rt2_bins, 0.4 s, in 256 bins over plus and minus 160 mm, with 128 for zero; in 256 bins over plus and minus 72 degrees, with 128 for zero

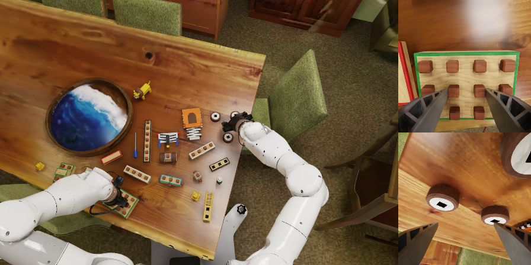R 673 -210 58, 65 21 -73, -41 91 -10, 70. L 295 313 48, 1 0 -100, -52 -86 0, 45. Camera 55 -39 1285, 41 -1 -91, -4 -100 -1

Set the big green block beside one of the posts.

0 133 110 127 136 129 119 38 128 128 129 128 128 128 154
